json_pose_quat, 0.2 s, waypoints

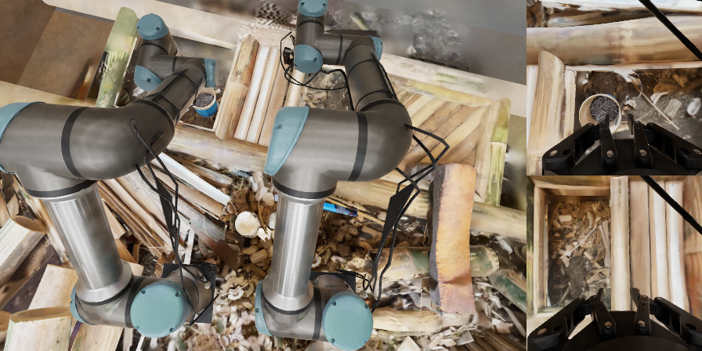R 771 -115 161, 4 -1 -100, 21 98 0, 61. L 697 300 126, -2 -4 -100, 21 98 -5, 39. Camera 162 -29 1068, 23 3 -97, 5 -100 -2
{"right": {"position": [0.771, -0.115, 0.161], "rotation": [0.020, 0.107, 0.994, -0.002], "gripper": 0.061}, "left": {"position": [0.697, 0.300, 0.126], "rotation": [0.007, -0.105, -0.994, 0.023], "gripper": 0.039}}

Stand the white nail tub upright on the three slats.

{"right": {"position": [0.742, -0.165, 0.206], "gripper": 0.075}, "left": {"position": [0.699, 0.301, 0.097], "rotation": [0.007, -0.104, -0.994, 0.023], "gripper": 0.040}}
